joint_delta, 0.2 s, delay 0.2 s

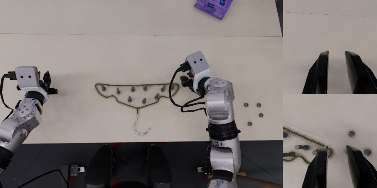R joints -54 -27 15 14 0 76 46, 401 -115 84, 47 35 -81, 58 -82 -2, 25. L joints -6 74 -17 -6 -84 11 26, 335 331 84, 84 21 -51, 24 -97 0, 22. Camera 151 24 719, 26 -1 -97, 15 -99 5

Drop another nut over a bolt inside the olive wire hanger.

R518507474572490436472501 L502503510498501488498501
